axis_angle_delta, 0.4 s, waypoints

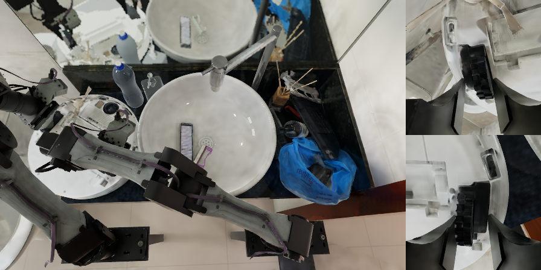R 231 247 92, 38 -16 -91, -53 -85 -7, 38. L 370 471 103, 28 -18 -94, -73 -68 -9, 38. Camera 20 0 811, 37 -3 -93, -3 -100 2

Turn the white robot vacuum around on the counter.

right position: 0.0 0.5 0.8; rotation: 0.89 -0.26 -0.37 1.8; gripper: 0.0
left position: 0.0 0.2 0.0; rotation: 0.76 0.06 0.65 1.6; gripper: 0.0
